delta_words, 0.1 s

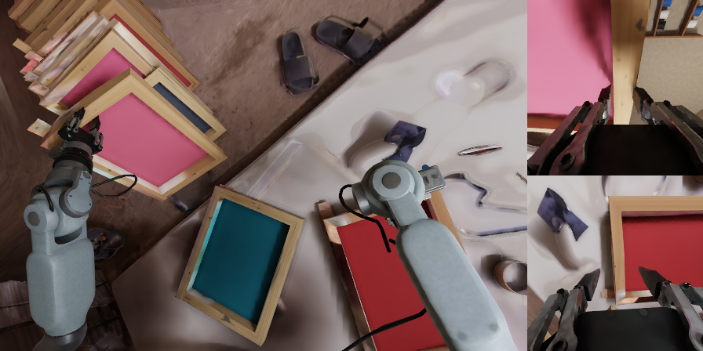R 74 790 68, 6 100 0, 29 -1 -96, 70. L -632 499 295, -28 36 89, -17 -93 32, 32. Camera 951, -31 93 19, 95 31 0

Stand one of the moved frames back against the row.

R right 0 tipaway 0 open 1 L left 19 down 11 away 24 tipaway 1 ccw 3 tipleft 1 close 32
